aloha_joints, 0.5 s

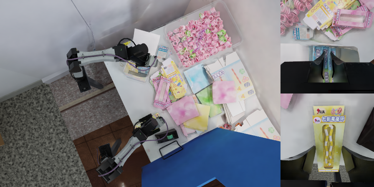R joints 23 102 62 -24 6 12, 349 -168 39, 44 9 -90, 18 -98 0, 76. L joints -9 105 94 -37 17 19, 464 201 194, 59 -38 -71, -55 -83 -1, 13. Camera 339 -25 1284, 2 6 -100, 94 -33 0
[-0.157, 1.826, 1.639, -0.645, 0.291, 0.329, 0.15, 0.410, 1.785, 1.086, -0.423, 0.098, 0.204, 0.87]

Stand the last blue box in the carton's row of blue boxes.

[-0.156, 1.848, 1.781, -0.818, 0.313, 0.329, 0.19, 0.412, 1.785, 1.082, -0.431, 0.098, 0.202, 0.81]
